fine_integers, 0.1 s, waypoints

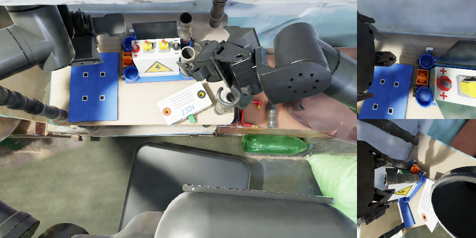R 432 38 148, 44 56 -70, -77 63 1, 62. L 497 338 59, 26 5 -97, -95 -17 -26, 0. Camera 168 55 730, 16 1 -99, 5 -100 0
43161,3779,14786,-10193,21681,4436,6186,49740,33815,5898,-22428,18834,-2495,0

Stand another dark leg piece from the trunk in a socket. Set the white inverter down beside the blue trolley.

43180,3768,14778,-10176,21715,4462,6256,49687,33778,5900,-22420,18847,-2471,0
